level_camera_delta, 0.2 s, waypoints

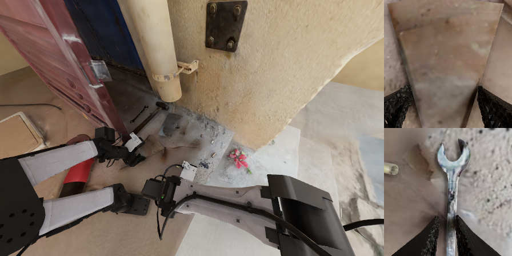R -56 553 77, 5 95 31, 93 7 -35, 23. L -316 554 232, 30 90 32, 73 0 -69, 83. Camera 865, -4 81 58, 100 5 0

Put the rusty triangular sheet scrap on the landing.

R506503499499500497508 L501504493497500500459
